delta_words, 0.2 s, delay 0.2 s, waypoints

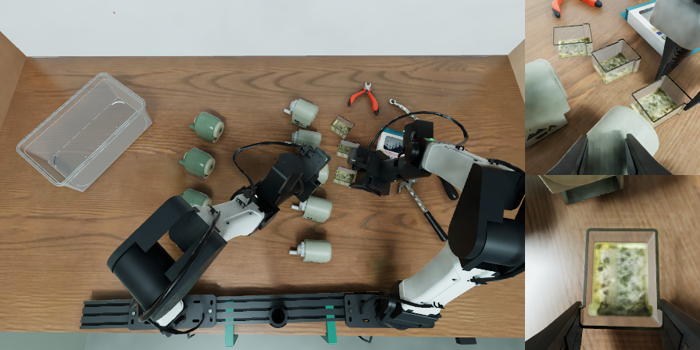R 243 769 276, -57 81 13, 28 4 96, 47. L 121 705 282, 64 52 57, 67 0 -75, 24. Camera 795, -1 94 35, 100 1 0

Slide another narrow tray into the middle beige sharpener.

R left 3 up 5 near 4 cw 1 tipright 2 close 11 L left 10 down 27 near 11 tipnear 3 tipleft 3 open 1
